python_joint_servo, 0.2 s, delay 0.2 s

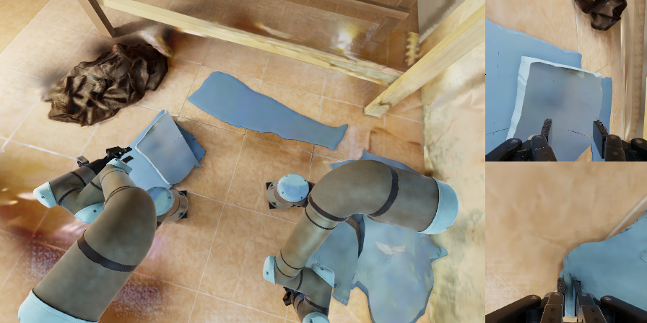R joints -114 -83 133 -137 -86 -45, -414 -258 24, 4 -9 -99, 37 -92 10, 11. L joints 141 -108 152 -139 -145 174, 232 423 164, 66 -48 -57, 48 -32 82, 50. Camera -113 -10 980, 30 -8 -95, -11 -99 5
right.servo_j([-1.983, -1.445, 2.315, -2.383, -1.508, -0.790])
right.gripper.move(0.011)
left.servo_j([2.454, -1.883, 2.645, -2.419, -2.527, 3.033])
left.gripper.move(0.050)

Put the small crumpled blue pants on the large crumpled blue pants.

right.servo_j([-1.982, -1.475, 2.306, -2.345, -1.508, -0.788])
right.gripper.move(0.000)
